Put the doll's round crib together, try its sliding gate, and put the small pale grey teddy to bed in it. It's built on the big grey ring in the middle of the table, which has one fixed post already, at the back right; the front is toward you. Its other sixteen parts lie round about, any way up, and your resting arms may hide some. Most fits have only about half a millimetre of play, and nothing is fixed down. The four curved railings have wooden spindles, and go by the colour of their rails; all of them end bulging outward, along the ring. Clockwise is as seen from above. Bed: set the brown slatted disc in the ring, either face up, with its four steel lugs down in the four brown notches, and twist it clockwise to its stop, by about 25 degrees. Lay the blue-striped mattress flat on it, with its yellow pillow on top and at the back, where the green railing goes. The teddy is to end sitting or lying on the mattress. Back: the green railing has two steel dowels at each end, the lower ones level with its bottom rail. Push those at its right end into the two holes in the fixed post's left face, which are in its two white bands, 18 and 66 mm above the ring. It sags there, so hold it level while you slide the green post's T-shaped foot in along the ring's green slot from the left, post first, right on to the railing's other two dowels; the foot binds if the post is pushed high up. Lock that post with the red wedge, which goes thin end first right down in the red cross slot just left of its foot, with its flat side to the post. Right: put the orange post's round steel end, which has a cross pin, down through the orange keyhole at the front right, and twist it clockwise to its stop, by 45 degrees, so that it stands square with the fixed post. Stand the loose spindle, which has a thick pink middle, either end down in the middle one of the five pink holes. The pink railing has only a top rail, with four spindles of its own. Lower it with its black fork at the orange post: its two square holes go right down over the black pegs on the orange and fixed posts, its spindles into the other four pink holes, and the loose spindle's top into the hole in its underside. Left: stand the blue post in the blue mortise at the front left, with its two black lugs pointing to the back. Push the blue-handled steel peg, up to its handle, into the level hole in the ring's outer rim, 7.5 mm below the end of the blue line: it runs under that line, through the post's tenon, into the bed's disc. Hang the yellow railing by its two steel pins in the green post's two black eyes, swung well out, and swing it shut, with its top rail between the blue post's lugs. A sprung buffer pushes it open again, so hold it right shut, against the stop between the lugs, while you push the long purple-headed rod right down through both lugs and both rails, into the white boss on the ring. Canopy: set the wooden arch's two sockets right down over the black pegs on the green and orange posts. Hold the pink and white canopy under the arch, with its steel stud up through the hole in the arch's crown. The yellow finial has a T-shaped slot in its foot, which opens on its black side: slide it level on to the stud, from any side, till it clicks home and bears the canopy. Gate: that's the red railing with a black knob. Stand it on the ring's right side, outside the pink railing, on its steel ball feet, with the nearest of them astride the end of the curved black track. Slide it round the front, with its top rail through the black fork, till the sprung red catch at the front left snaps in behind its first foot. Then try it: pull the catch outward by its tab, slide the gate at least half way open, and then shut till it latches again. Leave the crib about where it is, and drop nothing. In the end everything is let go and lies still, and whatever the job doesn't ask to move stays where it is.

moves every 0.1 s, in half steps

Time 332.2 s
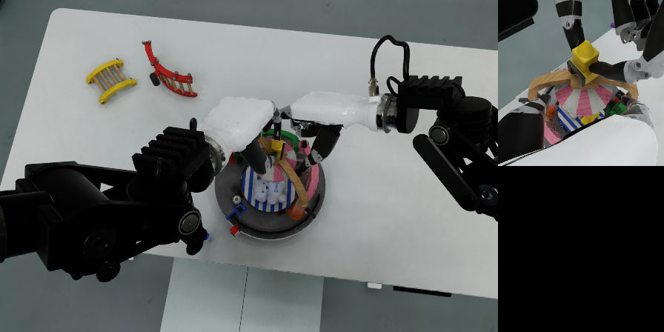C573 R512647299442564451434498576080e595608245 L505635294562577486520502598014e434555251

R513486513
R504494504e500486500
Re500490500
hold
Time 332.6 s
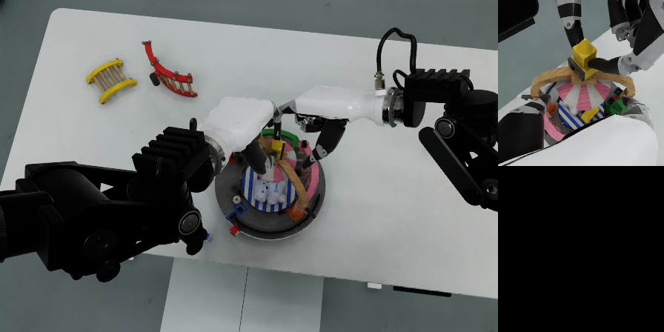C573 R514646300442565451435499576080e595606245 L505635294562577486520502598014e434555251

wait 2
L500502500
L500506500
L500508498
L500510498
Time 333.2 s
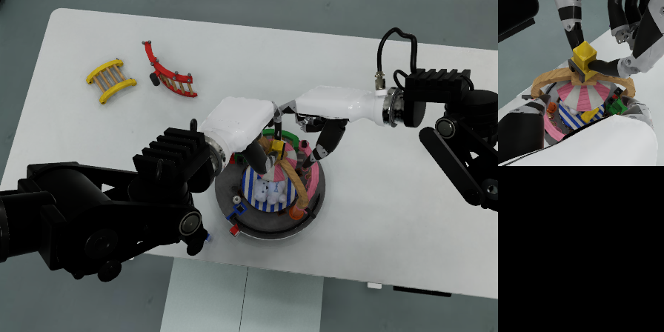C573 R514646300442565451435498576080e595606245 L506635294563577487520501598014e435555251

L498510496
L500500500500500500490
hold
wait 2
L500502500500500500524
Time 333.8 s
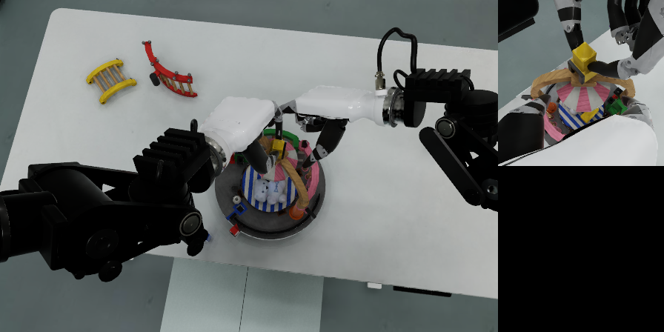C573 R514646300441565451435498576080e595606245 L506635294563577487520500598015e435555251

L500500500500500500524
L500500500500500500516
L500500500500500500505
hold
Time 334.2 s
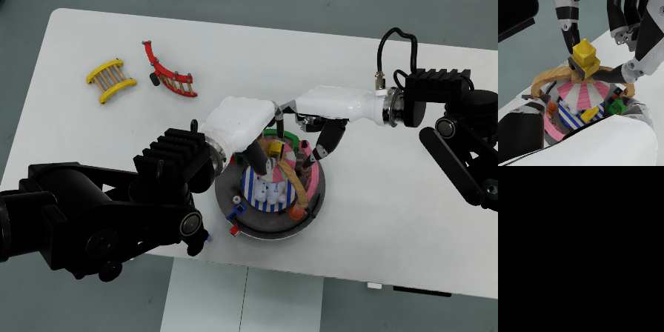C573 R514646300441565451435498576080e595606245 L506636294563577487520500598029e435555251

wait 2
L488488503
L478474504
L475462507497504494500
L475460507495508488500
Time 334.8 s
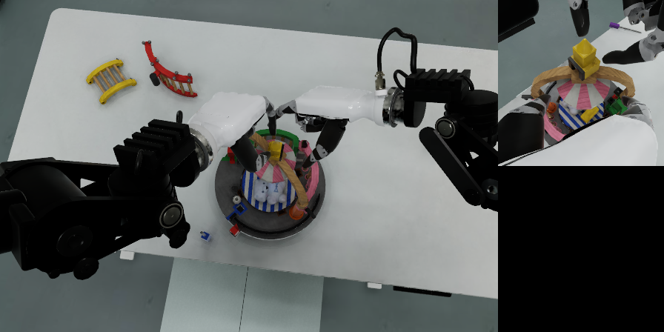C573 R514646300442565451435498576080e595606245 L502632294563575483523502597029e429554249

L477468506490512483500
L480474504486516477500
L480480506484516475500
L478482506484516477500
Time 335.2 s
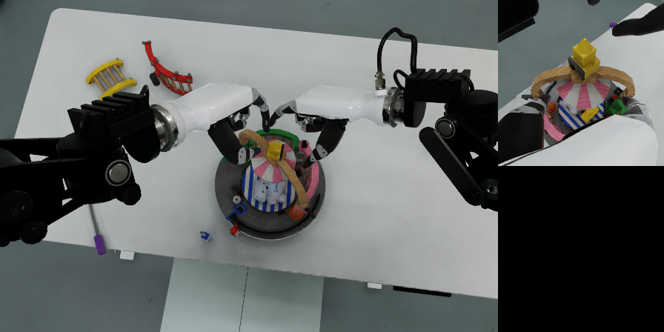C573 R514646300442565451435498576080e595606245 L498627294570563467536508593029e417557250

L480484506484516477500
L480486506482516478500
L484494506489508487500
L493498507
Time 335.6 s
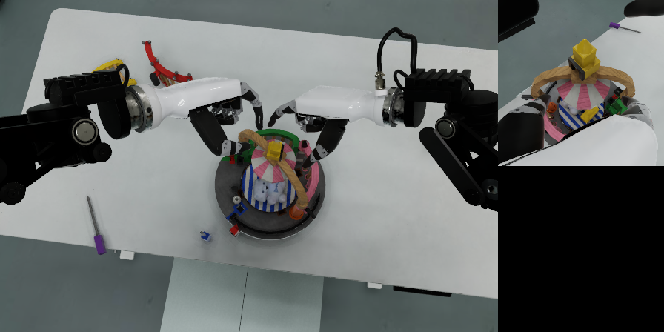C573 R514646300442565451435498576080e595606245 L495625295573552456546511588029e411562251

hold
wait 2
L502500500e498504502
L505502493498504496500e493510507
L509506485493506493500e487522511
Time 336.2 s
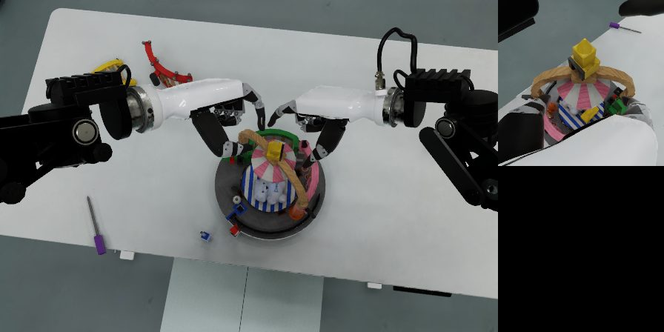C573 R514646300442565451435498576080e595606245 L496624294573550454548511587029e410564252

L512506479491508489500e481532516
L510508477489510487500e476542518
L508506475486512483500e470554519
L502504480484510479500e466562517
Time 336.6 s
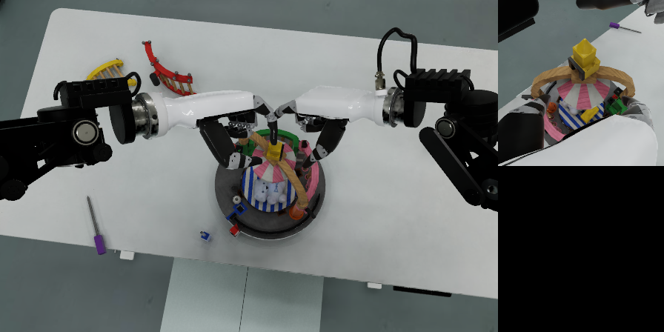C573 R514646300441565451435498576080e595606245 L499624289573538444557511582029e406572255

L492504485484508479500e461568512
L483504492486504479500e456574504
L470502501488502479500e453576497
L457506508488498479500e450576487
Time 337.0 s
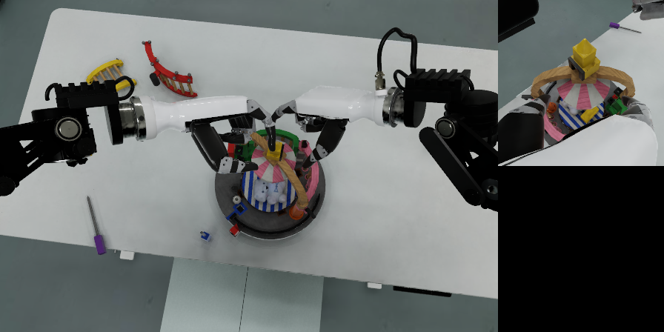C573 R514646300441565451435498576080e595606245 L496621287575522437563506577030e397586255

L445508517490494481500e449574477
L432514521492490485500e451570469
L422520526493488489500e452562459
L414528527495486494500e455554454
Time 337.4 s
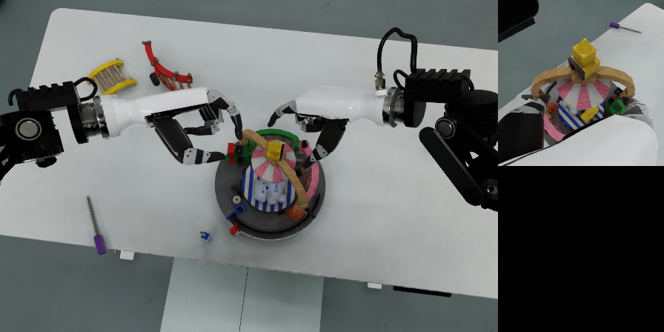C573 R514646300441565451435498576080e595606245 L484621291579512441560500580030e388598249

L408532525496484498500e459546450
L406536521496484500500e460538446
L405540517496484504500e464530445
L409540511497484506500e471520447
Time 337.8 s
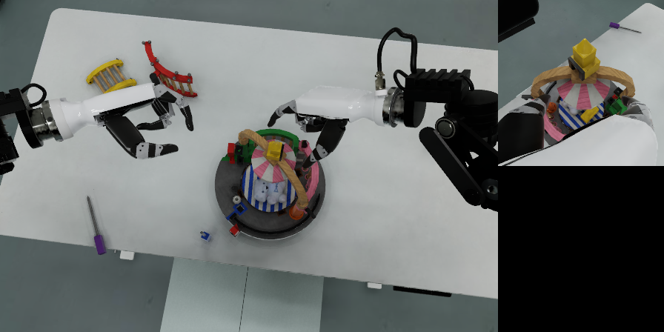C573 R514646300441565451435498576080e595606245 L467625294585513449552499585030e381605240

L414538506495484509500e473512450
L422536504495486511500e480508456
L432534501497488510500e484504463
L446528499497492510500e487500471
